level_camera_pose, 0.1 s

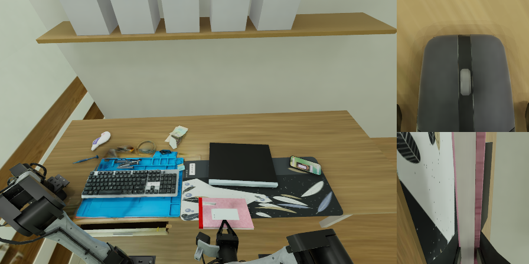R 77 700 168, 3 39 92, 2 -92 39, 11. L -690 791 325, -30 94 17, 50 0 87, 97. Camera 806, -2 75 66, 100 2 0
R519675292503539592502408539011 L327698331470594517550500587097

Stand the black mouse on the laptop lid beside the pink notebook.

R519670291502538593499407538000 L327698331470594517550500587098
